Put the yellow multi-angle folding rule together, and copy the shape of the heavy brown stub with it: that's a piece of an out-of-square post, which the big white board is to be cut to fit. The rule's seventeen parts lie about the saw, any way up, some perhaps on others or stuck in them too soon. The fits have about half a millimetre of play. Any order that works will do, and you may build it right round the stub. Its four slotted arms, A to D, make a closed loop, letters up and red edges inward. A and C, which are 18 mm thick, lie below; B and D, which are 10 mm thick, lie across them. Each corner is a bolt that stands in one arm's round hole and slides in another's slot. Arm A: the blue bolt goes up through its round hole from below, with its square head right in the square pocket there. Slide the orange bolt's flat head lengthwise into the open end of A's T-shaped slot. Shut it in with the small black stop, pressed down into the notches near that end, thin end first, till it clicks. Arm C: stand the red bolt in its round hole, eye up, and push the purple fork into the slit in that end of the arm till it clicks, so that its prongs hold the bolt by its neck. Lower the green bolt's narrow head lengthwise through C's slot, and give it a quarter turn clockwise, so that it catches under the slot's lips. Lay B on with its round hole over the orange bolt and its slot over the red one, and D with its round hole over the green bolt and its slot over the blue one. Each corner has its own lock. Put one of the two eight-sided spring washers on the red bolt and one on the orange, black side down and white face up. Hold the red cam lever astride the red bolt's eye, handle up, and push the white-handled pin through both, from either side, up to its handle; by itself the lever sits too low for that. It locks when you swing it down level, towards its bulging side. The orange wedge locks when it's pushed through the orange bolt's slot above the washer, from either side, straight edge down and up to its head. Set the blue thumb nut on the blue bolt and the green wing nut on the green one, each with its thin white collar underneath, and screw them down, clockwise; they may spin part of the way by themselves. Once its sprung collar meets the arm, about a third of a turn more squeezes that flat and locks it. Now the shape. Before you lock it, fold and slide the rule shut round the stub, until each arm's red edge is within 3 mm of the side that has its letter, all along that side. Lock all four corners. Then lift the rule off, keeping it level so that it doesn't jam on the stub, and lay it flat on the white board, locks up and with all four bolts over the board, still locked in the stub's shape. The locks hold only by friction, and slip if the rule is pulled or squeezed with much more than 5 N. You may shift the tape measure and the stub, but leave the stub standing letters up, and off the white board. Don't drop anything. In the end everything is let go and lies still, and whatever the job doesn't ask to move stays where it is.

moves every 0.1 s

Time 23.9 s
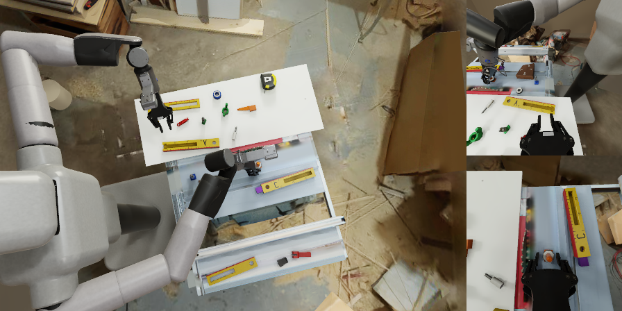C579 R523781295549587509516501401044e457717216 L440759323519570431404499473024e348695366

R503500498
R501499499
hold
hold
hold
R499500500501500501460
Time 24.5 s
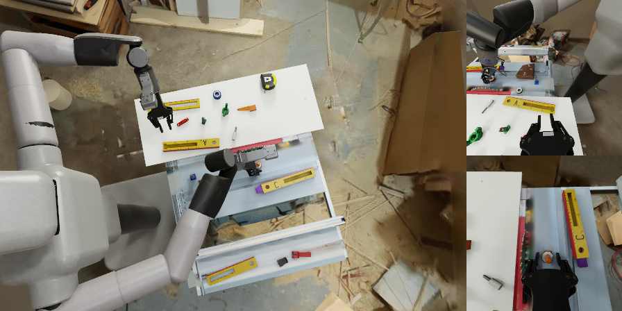C579 R524781294549587508517500401038e457716216 L440759323519570431404499473024e348695366

R500500500501500501460
R500500500500500500469
R500500500500500500471
R500500500500500500471
R500500501500500500471
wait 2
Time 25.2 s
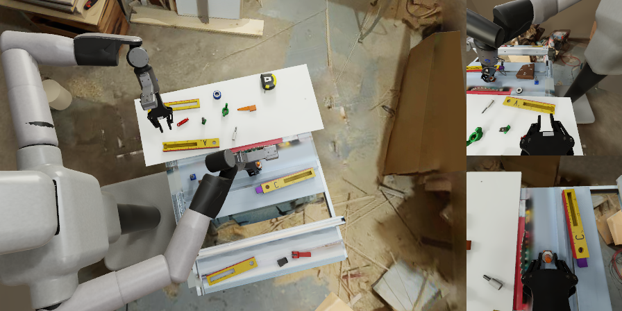C579 R524781294549587509516501401030e458716216 L440759323519570431404499473024e348695366

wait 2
R499496500
R500492500
R500487500
R500484499
R501482500e506486497
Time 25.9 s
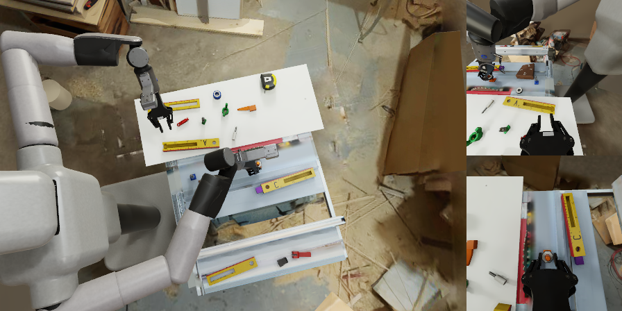C579 R523776294549587509516501401030e459714215 L440759323519570431404499473024e348695366

R501482500e507484497
R503480499
R502482499
R501483499
R501483499e505485497
